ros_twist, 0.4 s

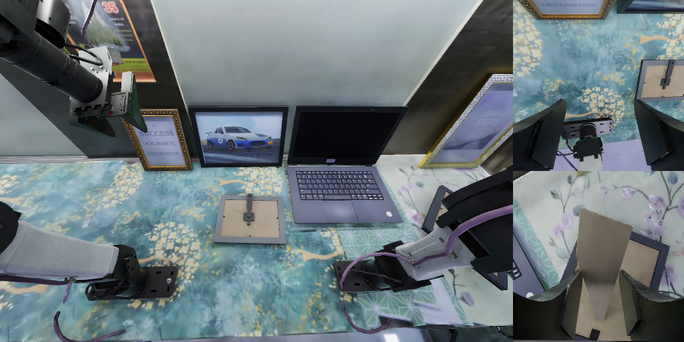R 139 -606 178, 69 -39 -61, -50 -87 -2, 43. L 279 304 286, 43 -14 -89, -1 -99 15, 80. Camera -72 11 555, 63 -3 -78, -3 -100 1

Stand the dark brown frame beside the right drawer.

right_twist: {linear: {x: 0.023, y: 0.106, z: 0.048}, angular: {x: 0.05, y: -0.20, z: 0.17}}
right_gripper: {position: 0.000}
left_twist: {linear: {x: -0.010, y: -0.066, z: -0.021}, angular: {x: -0.20, y: 0.03, z: 0.02}}
left_gripper: {position: 0.080}
